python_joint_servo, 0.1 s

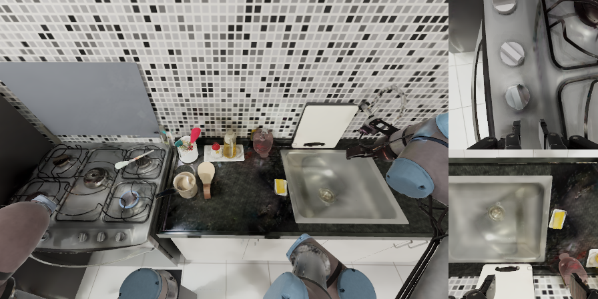R joints 45 -126 111 -95 -71 -41, 373 -397 451, 45 0 -89, 0 100 1, 87. L joints 152 -67 111 -141 -102 160, 206 878 88, 24 0 -97, 96 -15 24, 25. Camera -49 71 1006, 63 1 -78, 1 -100 0
right.servo_j([0.782, -2.197, 1.946, -1.652, -1.247, -0.721])
right.gripper.move(0.087)
left.servo_j([2.650, -1.165, 1.935, -2.466, -1.784, 2.795])
left.gripper.move(0.025)

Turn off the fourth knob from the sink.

left.servo_j([2.689, -1.103, 1.852, -2.436, -1.788, 2.583])
left.gripper.move(0.024)
